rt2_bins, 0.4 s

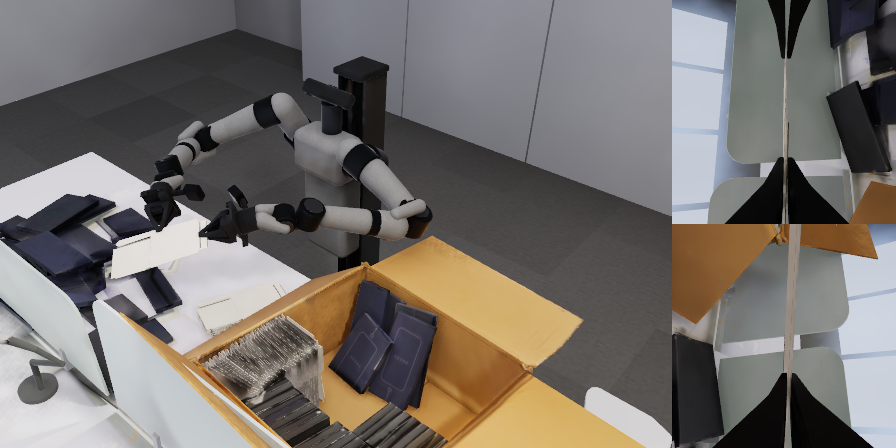R 645 19 307, 61 76 -22, 36 -1 93, 2. L 601 136 326, 71 -64 -30, -38 1 -92, 2. Base. Camera 1351 1276 1263, -60 -57 -56, -69 72 0

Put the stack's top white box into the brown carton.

0 126 129 131 128 127 129 98 128 128 128 128 128 129 251 128 128 128
